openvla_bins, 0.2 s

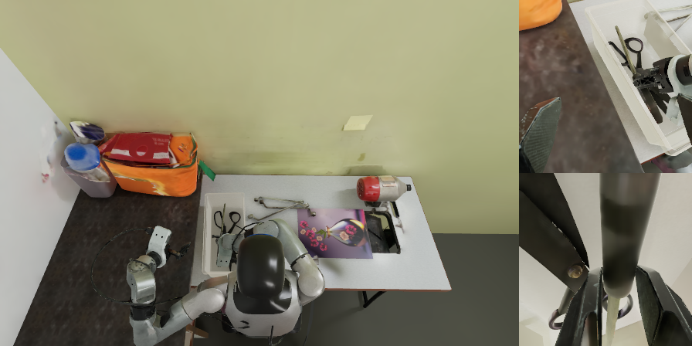R -157 277 1107, -34 21 91, -93 -19 -31, 21. L -272 221 893, 32 -27 91, 93 29 -24, 82. Camera 1124, 1 -56 -83

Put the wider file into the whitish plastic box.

128 128 128 127 130 129 99 128 128 128 128 128 128 255
